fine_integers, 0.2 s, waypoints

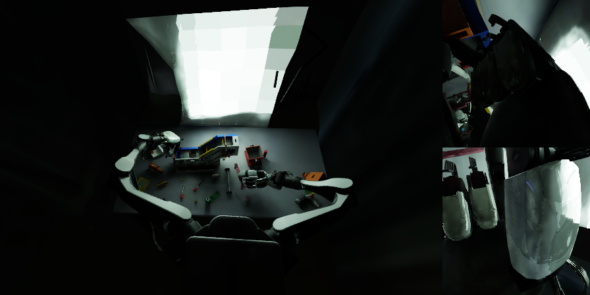R 343 -39 113, 32 95 2, -23 6 97, 16, tips 31 92 72, 33 50 76, 27 73 8, 43 70 -3, 56 69 -17. L 437 337 103, -38 -38 -84, 88 -43 -20, 0, tips 28 -81 75, 28 -54 76, 22 -72 16, 38 -71 6, 54 -70 -5. Camera -198 31 1221, 54 4 -84, 9 -100 2
34280,-3922,11306,847,19570,19209,1616,3071,9230,7213,3269,4991,7589,2674,7332,801,4290,7044,-335,5607,6919,-1730,43706,33719,10343,24196,16157,-8334,0,2815,-8113,7456,2826,-5422,7647,2160,-7209,1644,3751,-7139,598,5430,-6969,-525

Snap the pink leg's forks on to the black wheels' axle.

34037,-1134,11706,2449,19160,19588,0,3075,9235,7213,3268,4980,7594,2674,7332,802,4290,7044,-336,5607,6919,-1730,43706,33719,10343,24193,16158,-8335,0,2810,-8162,7478,2826,-5459,7629,2159,-7209,1643,3750,-7139,595,5430,-6969,-525
